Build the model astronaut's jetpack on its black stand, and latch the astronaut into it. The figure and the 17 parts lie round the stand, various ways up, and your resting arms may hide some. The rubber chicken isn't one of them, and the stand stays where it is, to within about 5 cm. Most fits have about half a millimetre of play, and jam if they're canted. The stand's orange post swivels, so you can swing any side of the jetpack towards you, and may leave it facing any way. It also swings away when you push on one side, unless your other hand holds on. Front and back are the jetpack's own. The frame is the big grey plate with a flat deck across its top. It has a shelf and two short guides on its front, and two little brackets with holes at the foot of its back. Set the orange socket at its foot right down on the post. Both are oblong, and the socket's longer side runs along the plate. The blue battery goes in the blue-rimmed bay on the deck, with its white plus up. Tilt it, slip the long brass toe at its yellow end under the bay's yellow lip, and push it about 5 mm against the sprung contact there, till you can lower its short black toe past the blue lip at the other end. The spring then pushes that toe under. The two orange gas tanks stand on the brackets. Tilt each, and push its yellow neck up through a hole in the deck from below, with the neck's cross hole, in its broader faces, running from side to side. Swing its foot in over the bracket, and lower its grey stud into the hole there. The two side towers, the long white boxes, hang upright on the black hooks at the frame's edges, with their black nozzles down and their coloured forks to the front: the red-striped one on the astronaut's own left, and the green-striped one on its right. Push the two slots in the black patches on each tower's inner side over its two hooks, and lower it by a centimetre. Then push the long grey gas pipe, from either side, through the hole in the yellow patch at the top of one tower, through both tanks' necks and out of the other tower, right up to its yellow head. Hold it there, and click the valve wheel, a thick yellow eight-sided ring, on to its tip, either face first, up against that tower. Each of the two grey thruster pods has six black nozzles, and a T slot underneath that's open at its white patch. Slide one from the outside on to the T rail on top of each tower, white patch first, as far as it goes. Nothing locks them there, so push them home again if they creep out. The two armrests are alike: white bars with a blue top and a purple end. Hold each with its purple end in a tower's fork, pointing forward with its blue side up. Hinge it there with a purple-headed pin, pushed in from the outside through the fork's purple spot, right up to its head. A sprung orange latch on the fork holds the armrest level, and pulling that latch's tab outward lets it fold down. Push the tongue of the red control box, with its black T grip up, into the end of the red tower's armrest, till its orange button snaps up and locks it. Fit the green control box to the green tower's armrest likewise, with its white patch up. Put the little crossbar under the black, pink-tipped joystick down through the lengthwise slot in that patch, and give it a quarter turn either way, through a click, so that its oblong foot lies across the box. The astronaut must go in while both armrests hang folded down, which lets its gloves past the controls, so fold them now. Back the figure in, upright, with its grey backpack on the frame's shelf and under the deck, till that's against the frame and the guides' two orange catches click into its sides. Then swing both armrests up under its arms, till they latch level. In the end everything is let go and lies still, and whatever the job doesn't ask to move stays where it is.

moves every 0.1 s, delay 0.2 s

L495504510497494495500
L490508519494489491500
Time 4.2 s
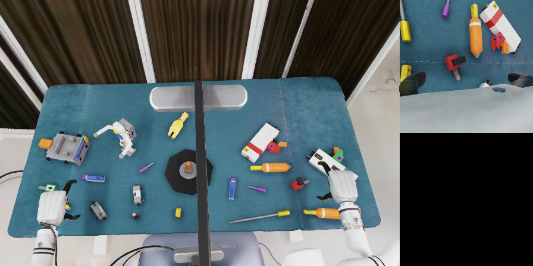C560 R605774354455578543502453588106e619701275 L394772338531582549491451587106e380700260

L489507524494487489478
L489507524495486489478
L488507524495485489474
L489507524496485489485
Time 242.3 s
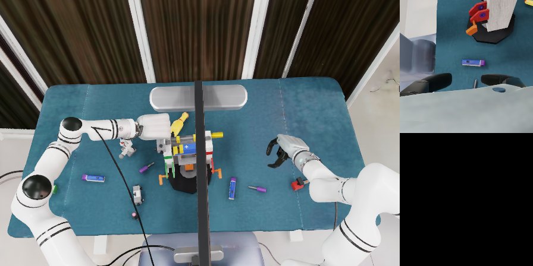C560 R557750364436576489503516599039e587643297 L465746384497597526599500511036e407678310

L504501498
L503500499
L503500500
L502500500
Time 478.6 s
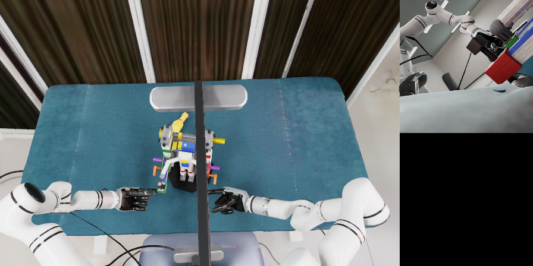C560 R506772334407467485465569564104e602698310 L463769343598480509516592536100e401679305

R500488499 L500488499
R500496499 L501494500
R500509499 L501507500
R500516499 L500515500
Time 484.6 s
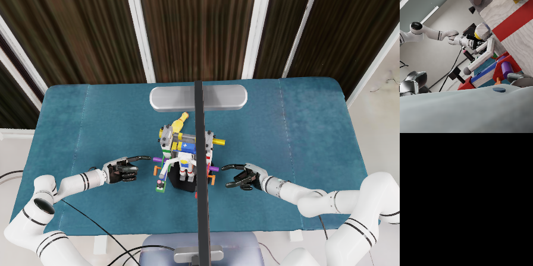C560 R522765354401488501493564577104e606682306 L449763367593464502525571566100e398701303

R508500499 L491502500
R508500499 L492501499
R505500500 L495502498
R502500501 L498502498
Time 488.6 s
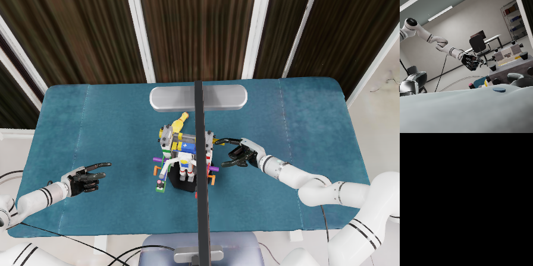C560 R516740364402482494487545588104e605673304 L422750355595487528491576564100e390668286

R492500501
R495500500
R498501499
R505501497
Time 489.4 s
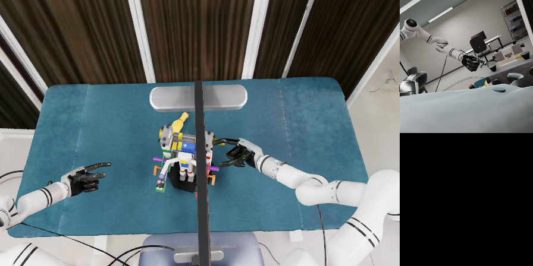C560 R515740364402481495486546588104e605673304 L422750355595487528491576564100e390668286

R507499497501499497500
R501501498
hold
hold
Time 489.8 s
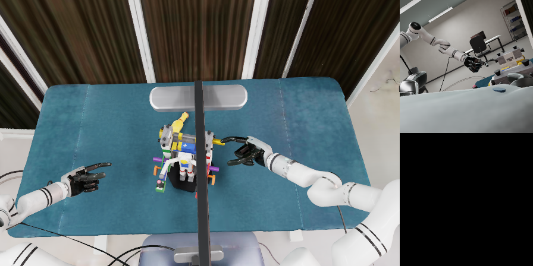C560 R521735363402482495487546588104e608670298 L422750355595487528491576564100e390668286

hold
R515498498500503499500
R530495497500507497500
R532496498500507496500
R530505499497507495500
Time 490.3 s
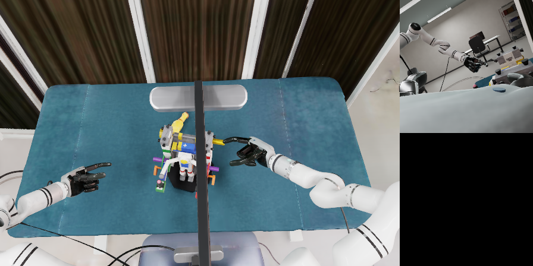C560 R524735363401483497489546588104e608668296 L422750355595487528491576564100e390668286

R531515499495507494500
R531518499494507494500
R531519499494507494500
R530520500495507494500
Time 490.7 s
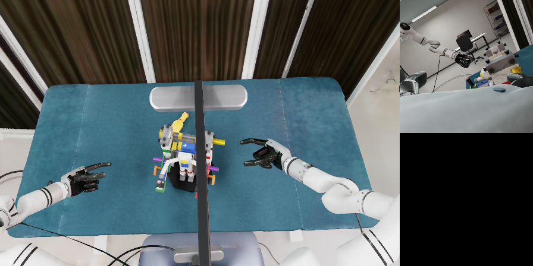C560 R536737363401490507501550587104e609663290 L422750355595487528491576564100e390668286

R528520500495506495500
R518512500496504497500
R515510499497503497500
R515509500497503497500
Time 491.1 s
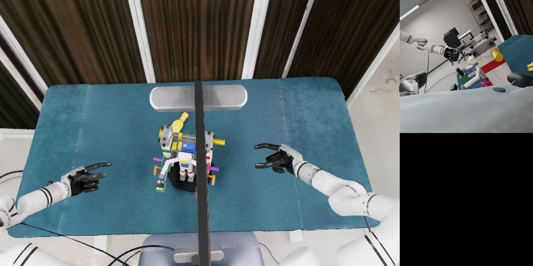C560 R547744363401498516512555582104e609661289 L422750355595487528491576564100e390668286

R516510500497503497500
R513508500498502497500
R511506499498502498500
R509505500498502499500
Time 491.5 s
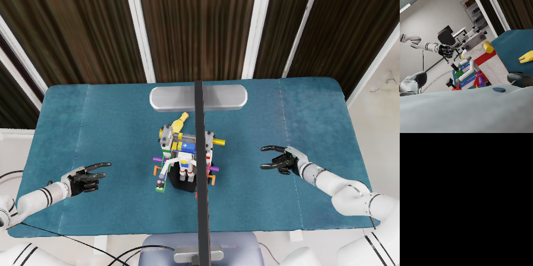C560 R552747363402502519517557580104e609661288 L422750355595487528491576564100e390668286

R508505500499502498500
R508506499
R507504500498503500500
R506504499
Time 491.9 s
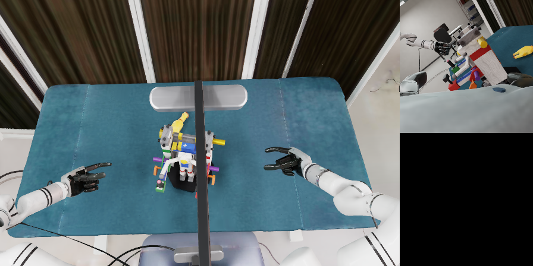C560 R555749363402505521520558579104e609661288 L422750355595487528491576564100e390668286

R504502500
R502501500
hold
hold
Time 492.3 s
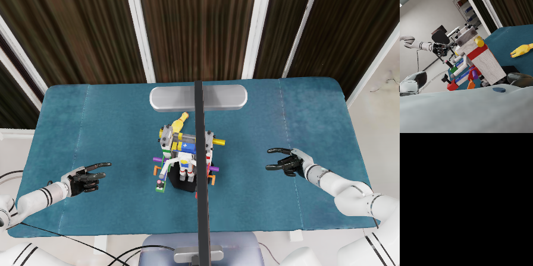C560 R557750363403506523522559578104e609661288 L422750355595487528491576564100e390668286

hold
hold
hold
hold
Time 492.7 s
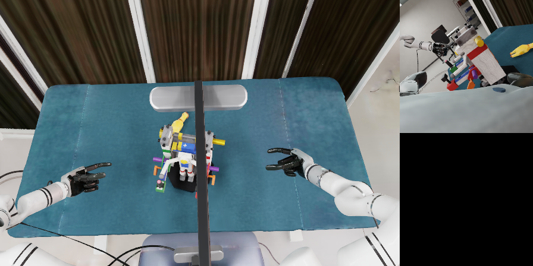C560 R557750363403506523522559578104e609661288 L422750355595487528491576564100e390668286

hold
hold
hold
hold
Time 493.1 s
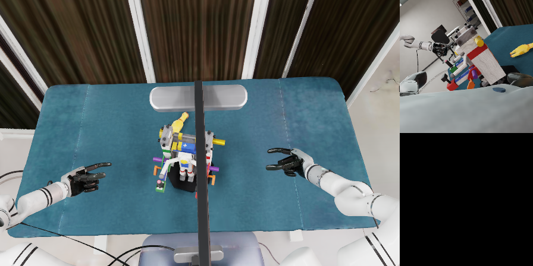C560 R557750363403506523522559578104e609661288 L422750355595487528491576564100e390668286

hold
hold
hold
hold
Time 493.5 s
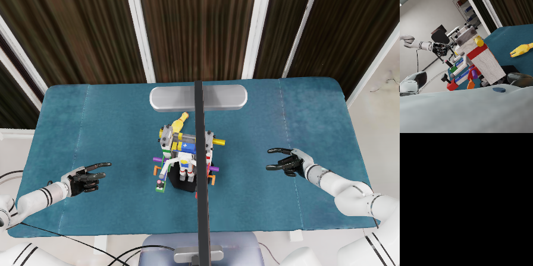C560 R557750363403506523522559578104e609661288 L422750355595487528491576564100e390668286

done
